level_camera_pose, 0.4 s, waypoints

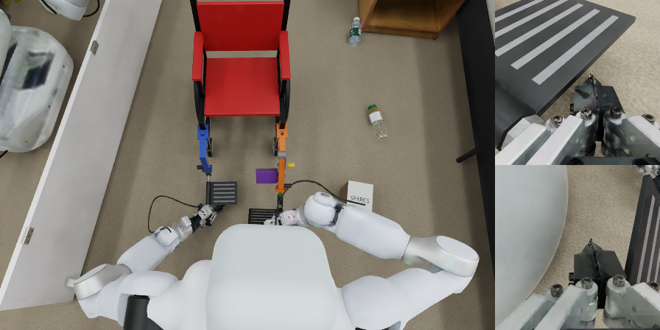R 63 1223 190, -54 84 -10, -22 -2 98, 0. L -99 1394 332, 72 41 56, 61 0 -79, 0. Camera 1440, 0 94 35, 100 0 0
R516806297446584490478498598000 L475848333572541556561500421000

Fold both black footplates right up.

R508814298446584490479498598000 L483846336571542556562500421000
